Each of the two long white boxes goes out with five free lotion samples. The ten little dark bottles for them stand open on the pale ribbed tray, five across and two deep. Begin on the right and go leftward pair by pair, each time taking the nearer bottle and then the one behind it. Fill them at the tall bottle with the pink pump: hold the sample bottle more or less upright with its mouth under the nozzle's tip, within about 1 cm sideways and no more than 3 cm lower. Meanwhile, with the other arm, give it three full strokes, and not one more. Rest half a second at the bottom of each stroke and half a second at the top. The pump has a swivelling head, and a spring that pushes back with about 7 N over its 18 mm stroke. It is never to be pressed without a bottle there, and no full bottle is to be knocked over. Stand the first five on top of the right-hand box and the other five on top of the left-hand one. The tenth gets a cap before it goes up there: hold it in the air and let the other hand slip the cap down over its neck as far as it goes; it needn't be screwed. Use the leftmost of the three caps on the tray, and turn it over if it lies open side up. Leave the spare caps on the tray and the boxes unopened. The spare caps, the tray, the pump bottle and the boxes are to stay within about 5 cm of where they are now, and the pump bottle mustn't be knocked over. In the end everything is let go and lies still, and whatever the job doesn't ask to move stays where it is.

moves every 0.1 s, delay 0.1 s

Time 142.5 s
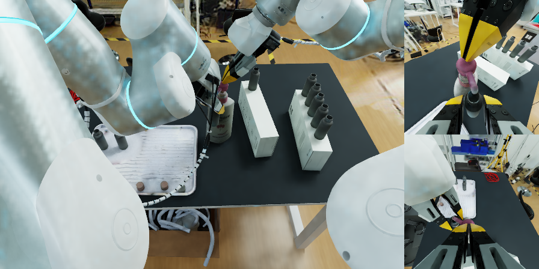C551 R517624398443582499497500600000e622511315 L513642389542583537573493432034e429505333

hold
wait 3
R500509499
R500518497
R500519495
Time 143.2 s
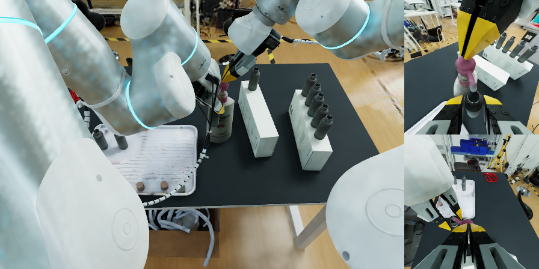C551 R517626399443582500498499600000e621512316 L513642389542583537573493432034e429505333

R500515494
R500511496
R500510497
R500507496
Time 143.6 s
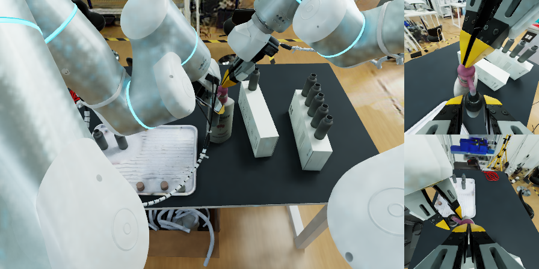C551 R517630399443582499498499600000e622513317 L513642389542583537573493432034e429505333

R500505497
R500505496
R500505496
R500505496
R500505496
R500505496
R500505496
R500505496
R500505496
R500497496
R500490496
R500485500
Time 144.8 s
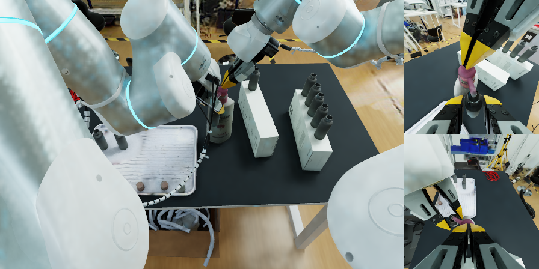C551 R517628398443582499497500600000e621513317 L513642389542583537573493432034e429505333

R500485503
R500491502
R500497501
hold
